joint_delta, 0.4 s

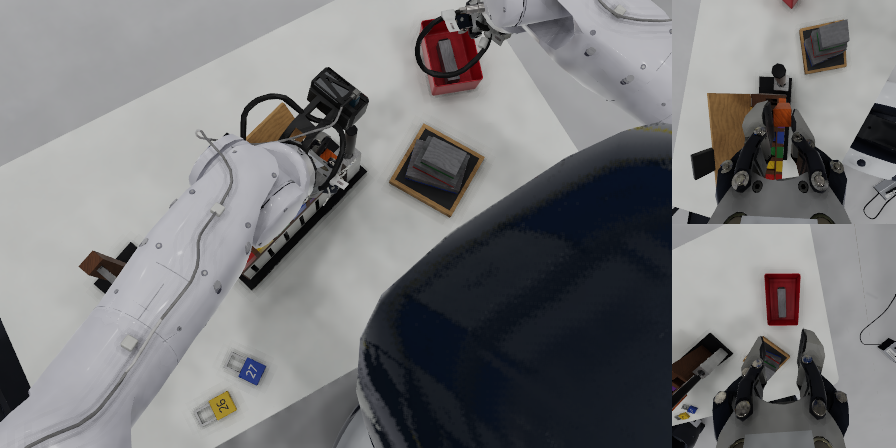R joints -27 -54 59 -82 -53 42 84, 529 -348 207, 32 -13 -94, -40 -92 -1, 42. L joints -26 -75 28 -76 0 -13 -31, 474 -54 215, 15 -50 -85, -96 -30 0, 22. Camera 260 71 1023, 16 -10 -98, -54 -84 0

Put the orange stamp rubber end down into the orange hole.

R500500500500500500500499 L511480500568509433508478
